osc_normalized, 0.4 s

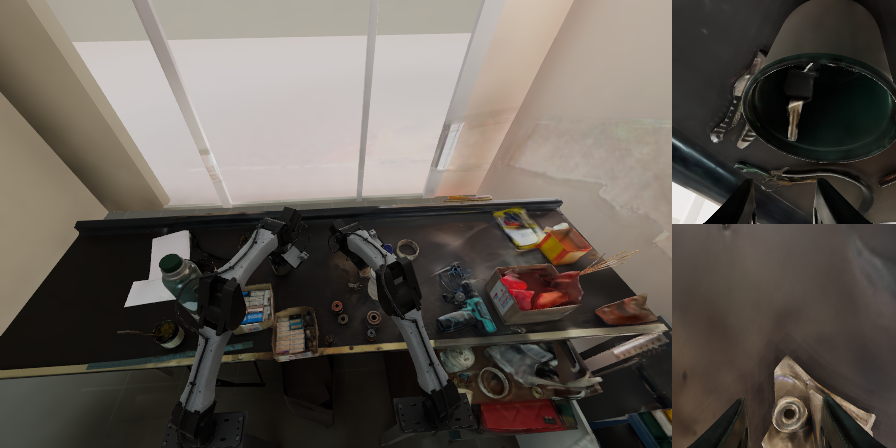R 493 -188 46, 24 -43 -87, -88 -47 -1, 34. L 521 145 112, 43 25 -87, -78 59 -22, 29. Camera -91 -37 907, 67 -4 -74, -7 -100 0

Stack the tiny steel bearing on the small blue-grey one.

[-0.002, 0.000, -0.005, 0.004, -0.003, 0.000, 0.30, 0.000, 0.000, 0.000, 0.000, 0.000, 0.000, 0.39]
